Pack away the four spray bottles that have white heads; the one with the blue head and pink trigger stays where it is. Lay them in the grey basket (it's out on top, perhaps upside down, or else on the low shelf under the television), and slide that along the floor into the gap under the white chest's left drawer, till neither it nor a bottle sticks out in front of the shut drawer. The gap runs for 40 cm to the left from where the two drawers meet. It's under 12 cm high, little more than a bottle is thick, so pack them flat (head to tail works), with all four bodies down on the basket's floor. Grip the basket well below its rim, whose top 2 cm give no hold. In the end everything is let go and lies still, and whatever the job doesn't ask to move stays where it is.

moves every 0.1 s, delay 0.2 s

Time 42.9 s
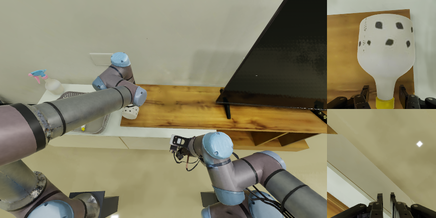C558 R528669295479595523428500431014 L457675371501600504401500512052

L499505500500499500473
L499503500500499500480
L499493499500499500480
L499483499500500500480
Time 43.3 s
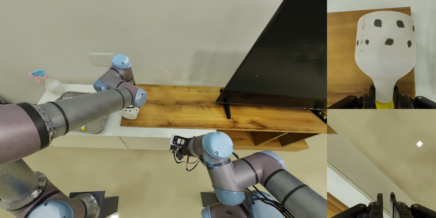C558 R528669295479595523428500431014 L457677372500600504401500512031

L498460497500499500490
L497438497
L483423491502490500490
L469414485502482501490
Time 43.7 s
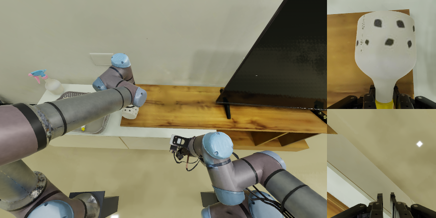C558 R528669295479595523428500431014 L457672371500600504401500511031

L447420476504470502490
L430428469505461502490
L417442464505455503490
L407455459506451503490
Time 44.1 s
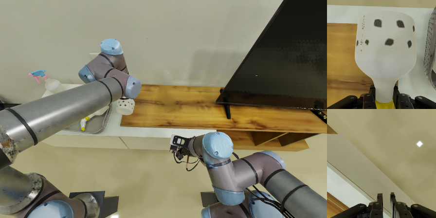C558 R528669295479595523428500431014 L446651366498600506401498489031

L402469457506449503490
L398479456506448503490
L397491455506447503490
L396500455506446503490
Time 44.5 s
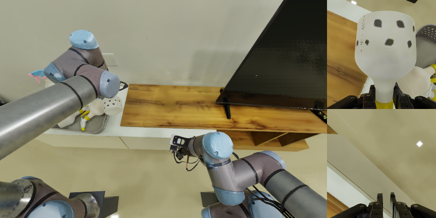C558 R528669295479595523428500431014 L426643357492599509411497455031

L402509456506448503490
L407516458505451503490
L423517466505459503490
L437516472504467502490
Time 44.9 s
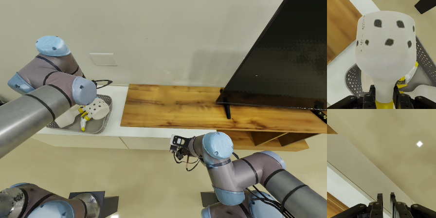C558 R528669295479595523428500431014 L399644346485599508443498418031

L458511481503478502490
L474506488502486501490
L486503493501493500490
L493500497501496500490
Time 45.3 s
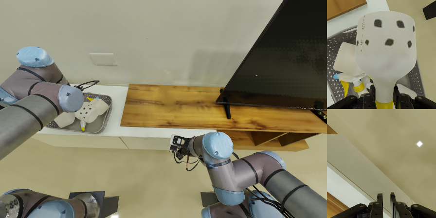C558 R528669295479595523428500431014 L388648340482598507462499408031

L496499498
L498499499
hold
hold
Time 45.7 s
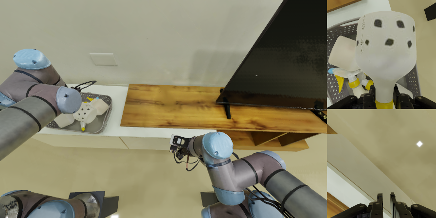C558 R528669295479595523428500431014 L386648340481598507464500407031

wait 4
L500509501499501499490
L499519502499502499490
L499538503499502498490
L498554502499502498490
L499563502
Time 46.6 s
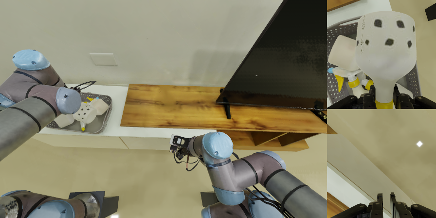C558 R528669295479595523428500431014 L386652340482598507463500407031

L499567501
L500560500
L500552499
L500543499
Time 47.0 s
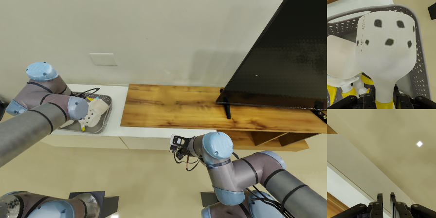C558 R528669295479595523428500431014 L386666341483598507462500407031

L500536499
L500525499
L500516499
L500510499499500500514
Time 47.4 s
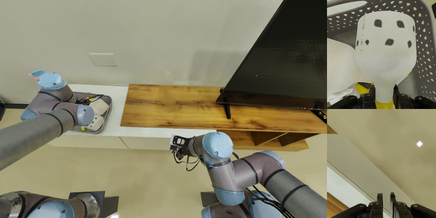C558 R528669295479595523428500431014 L386675341484598507462500407031

L500507499499500500512
L500505499499501500512
L500504499499501500512
L502493498500500500507
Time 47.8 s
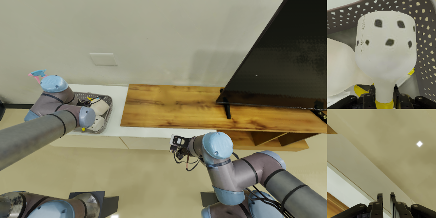C558 R528669295479595523428500431014 L386677341484598507462500407035

L503483498
L505465497
L508449498
L506433499500502500500
